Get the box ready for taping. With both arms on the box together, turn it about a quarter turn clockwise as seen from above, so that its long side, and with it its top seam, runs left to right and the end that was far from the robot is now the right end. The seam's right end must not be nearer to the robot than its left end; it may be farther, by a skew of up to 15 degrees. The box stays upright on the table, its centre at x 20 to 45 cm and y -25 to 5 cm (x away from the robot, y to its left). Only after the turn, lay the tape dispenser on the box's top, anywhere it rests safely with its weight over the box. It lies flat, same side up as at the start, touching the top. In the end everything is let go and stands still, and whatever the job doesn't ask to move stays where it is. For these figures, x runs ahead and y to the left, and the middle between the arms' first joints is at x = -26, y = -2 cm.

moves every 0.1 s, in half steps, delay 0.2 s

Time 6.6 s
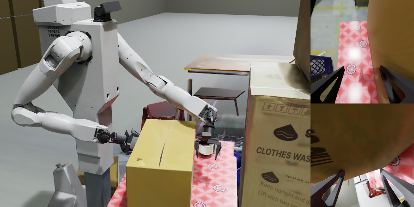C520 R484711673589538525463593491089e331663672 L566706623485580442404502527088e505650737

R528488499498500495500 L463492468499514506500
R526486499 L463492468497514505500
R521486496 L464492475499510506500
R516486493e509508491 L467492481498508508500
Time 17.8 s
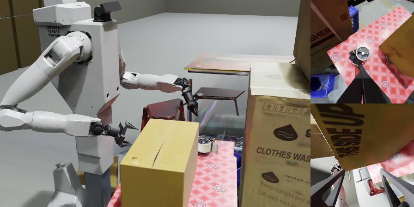C520 R476697670590536525466593490089e324654635 L568694736539577450423497436000e454665817

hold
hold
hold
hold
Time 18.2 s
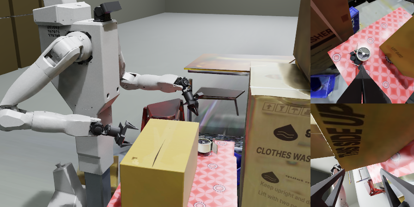C520 R476697670590536525466593490089e324654635 L569694736540576449424497436000e453666816

L496524511500502500540
L495546522501502498540
L489568535503502499540
L485578540503502502540
L487574541502504501528e482486529
L491548529502504501514e493484526
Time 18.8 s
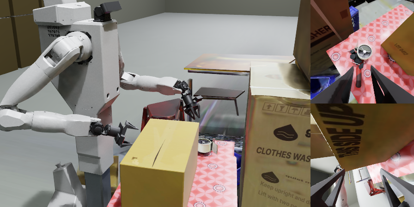C520 R476697670590536525466593490089e324654635 L568702739540576449423498437049e450666818

L491548529
L493556533501502498500
L491568536501504498500
L487556532
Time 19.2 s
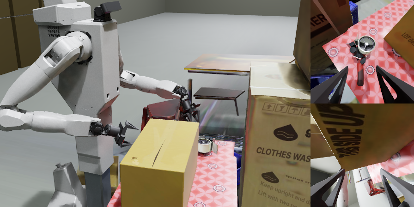C520 R476697670590536525466593490089e324654635 L566712744539576448421499439070e448664821

L495558513
L506560497
L512566495501502498500
L512566486
